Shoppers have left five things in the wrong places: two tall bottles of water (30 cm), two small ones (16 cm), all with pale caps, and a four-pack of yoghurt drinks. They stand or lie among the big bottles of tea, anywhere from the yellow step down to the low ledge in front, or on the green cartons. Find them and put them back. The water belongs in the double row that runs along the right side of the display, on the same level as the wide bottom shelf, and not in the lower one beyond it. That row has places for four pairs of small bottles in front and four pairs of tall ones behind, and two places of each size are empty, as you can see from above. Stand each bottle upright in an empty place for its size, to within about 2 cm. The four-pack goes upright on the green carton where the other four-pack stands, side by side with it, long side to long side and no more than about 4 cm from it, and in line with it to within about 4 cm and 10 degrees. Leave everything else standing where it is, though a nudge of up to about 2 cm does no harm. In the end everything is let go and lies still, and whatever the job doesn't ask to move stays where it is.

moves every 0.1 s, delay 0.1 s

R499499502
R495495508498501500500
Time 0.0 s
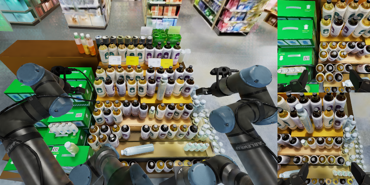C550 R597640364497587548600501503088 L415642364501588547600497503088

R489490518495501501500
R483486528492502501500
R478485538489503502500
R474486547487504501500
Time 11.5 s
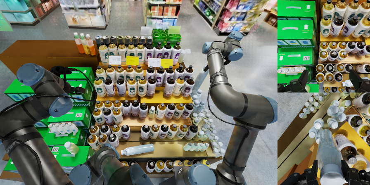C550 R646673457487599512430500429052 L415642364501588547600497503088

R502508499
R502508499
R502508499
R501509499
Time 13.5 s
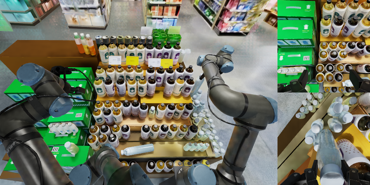C550 R646696456487598512430500429052 L415642364501588547600497503088

R501517500
R501517499
R501517500
R501517499
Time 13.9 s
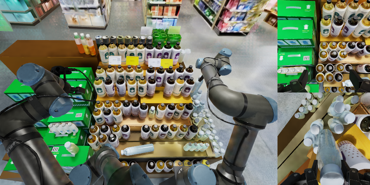C550 R646703456487598512430500429052 L415642364501588547600497503088

R501517499
R501517499
R501517499
R501517500
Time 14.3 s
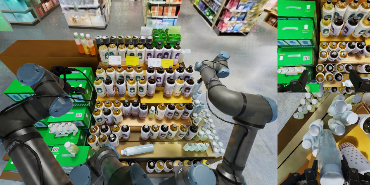C550 R646708456487598512430500429052 L415642364501588547600497503088

R501517499
R501517500
R501517499
R501517499
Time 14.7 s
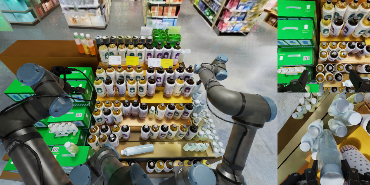C550 R646714457487598512430500429052 L415642364501588547600497503088

R501517499
R501517499
R501517499
R501517499
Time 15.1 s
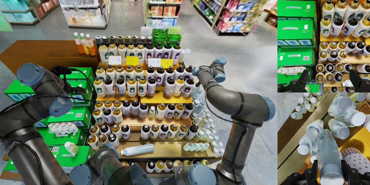C550 R646720456487598512430500429052 L415642364501588547600497503088

R501516499
R501516499
R501517499
R501518499
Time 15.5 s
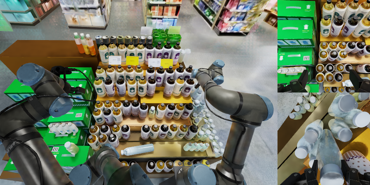C550 R646726456487598512430500429052 L415642364501588547600497503088

R501517499
R501517499
R501517500
R501517499
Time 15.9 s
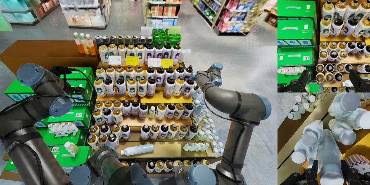C550 R646731456487598512430500429052 L415642364501588547600497503088

R501516499
R501517499
R501517500
R501517499
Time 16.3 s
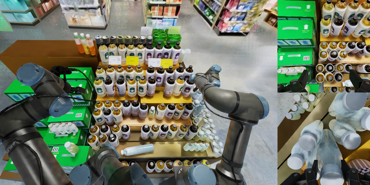C550 R646738456487598512430500429052 L415642364501588547600497503088

R501516499
R501517499
R501517499
R501518499
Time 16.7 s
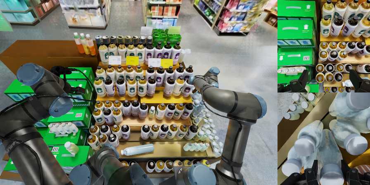C550 R646744456487598512430500429052 L415642364501588547600497503088

R501511499
R501510499
R501509499
R501511499
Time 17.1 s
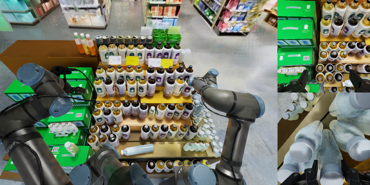C550 R646748456487598512430500429052 L415642364501588547600497503088

R501509499
R501505499
R501502499
R501501499500500500514
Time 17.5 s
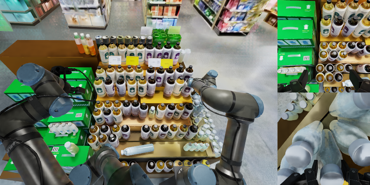C550 R646750456487598512430500429052 L415642364501588547600497503088

R501501499500500500509
R501500500500500500509
hold
hold
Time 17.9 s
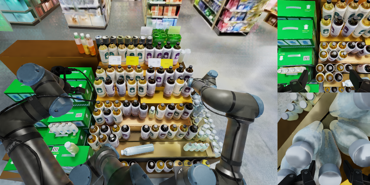C550 R646750456487598512430500429061 L415642364501588547600497503088

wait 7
R500494500
R500489500
R500471499500500500495
R500456499500500500495
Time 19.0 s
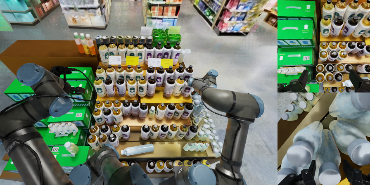C550 R646747456487599511430499429060 L415642364501588547600497503088

R501450483501500500495
R502455467
R502460453
R502460454
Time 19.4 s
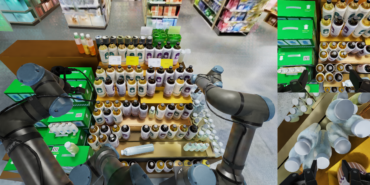C550 R647730446487598512430500429056 L415642364501588547600497503088

R499462452
R496462452
R491465455
R489467458
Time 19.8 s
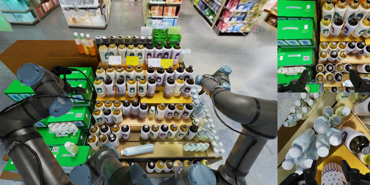C550 R646719431487598512430500429056 L415642364501588547600497503088

R490476469
R491482478
R495492491
R497496495
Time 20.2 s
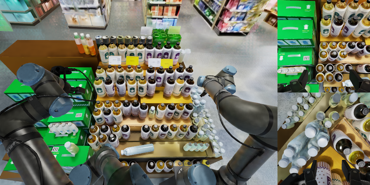C550 R642710420487598512430500429056 L415642364501588547600497503088

hold
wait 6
R495501502
R479506505499500499500
R455512509499501498500
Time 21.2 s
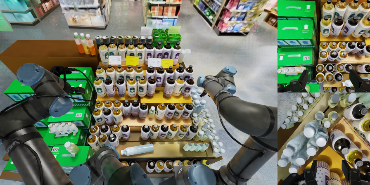C550 R640710421488598512430500429056 L415642364501588547600497503088

R431519510499501497500
R412523509499502496500
R398526504500503495500
R389528498501503495500
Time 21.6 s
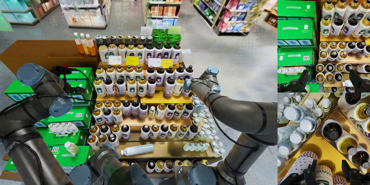C550 R610718425493599511428503430056 L415642364501588547600497503088

R386528489503503496500
R388526480503503497500
R394524472504504497500
R403521468505503498500
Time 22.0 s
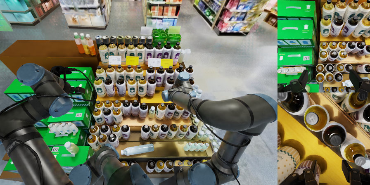C550 R569728420498599515426509434056 L415642364501588547600497503088

R416518466505503499500
R432514468505502500500
R450510473504502500500
R470506483
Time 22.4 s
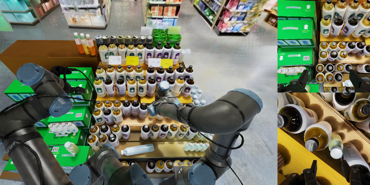C550 R542734409500598521424514437056 L415642364501588547600497503088

R487503492
R498501499
hold
hold
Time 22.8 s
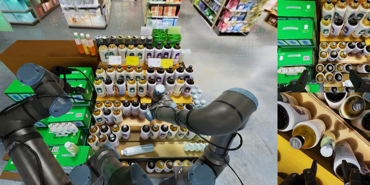C550 R539734407500598522424514437056 L415642364501588547600497503088

hold
R500501500
R500502500
R500503501
R500503501
R500503501
R500503500
R500503500
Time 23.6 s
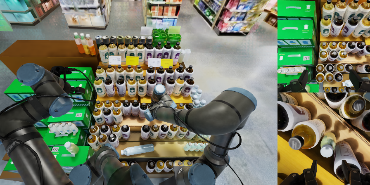C550 R539735407500598522424514437056 L415642364501588547600497503088

R500503500
R500504501
R501504501
R501503501
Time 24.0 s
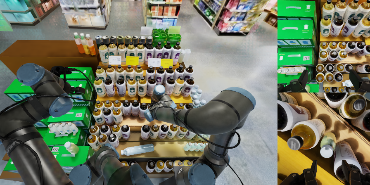C550 R539737407500598522424514437056 L415642364501588547600497503088

R500502500
R500503500
R500504500
R500504500499500500500
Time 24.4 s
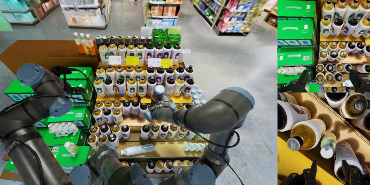C550 R539737408500597522424514437056 L415642364501588547600497503088

R500504500
R500503500
R500503500
R500503501
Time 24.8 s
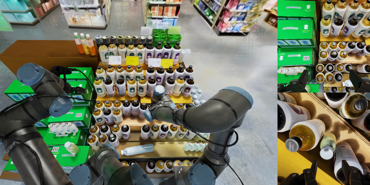C550 R539738408500598521424514437056 L415642364501588547600497503088

R500503501
R501503500
R500503500
R500503500
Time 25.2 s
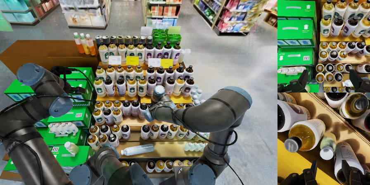C550 R539739408500598522424514437056 L415642364501588547600497503088

R500504500
R500503500499500499500
R500503501
R500503501
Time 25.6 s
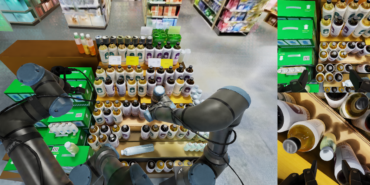C550 R539740408500598521424514437056 L415642364501588547600497503088

R500503501
R500503501
R501503500
R500503500
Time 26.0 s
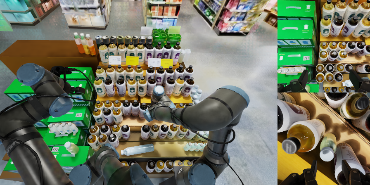C550 R539741408500598521424514437056 L415642364501588547600497503088

R500503500
R500504500
R500504501
R501504501
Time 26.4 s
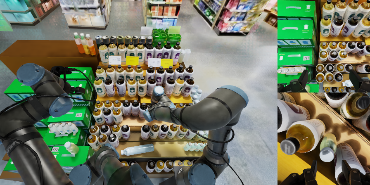C550 R539742408500598521424514437056 L415642364501588547600497503088

R501503500
R500502500
R500503500
R500504500
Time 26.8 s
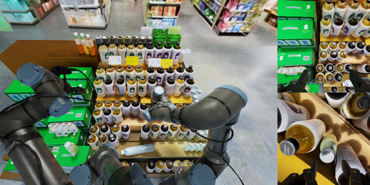C550 R539743409500598521424514437056 L415642364501588547600497503088

R500504500
R500503500499501500500
R500502500
R500502500
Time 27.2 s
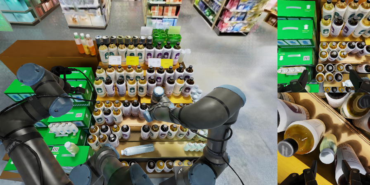C550 R539744409501598520423513437056 L415642364501588547600497503088

R500503501
R500504501
R501503501
R500503500
